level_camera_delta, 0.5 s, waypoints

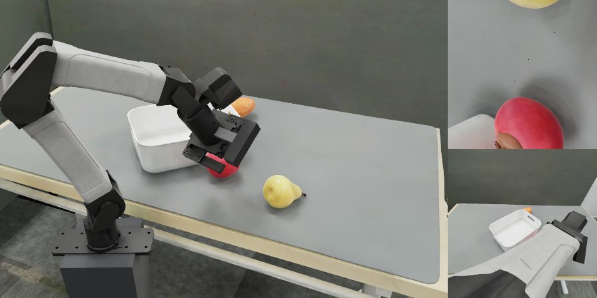R -30 558 847, 36 83 44, -51 56 -65, 74. Camera 666, 0 56 83, 100 1 0

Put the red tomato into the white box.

R522568533499502503500
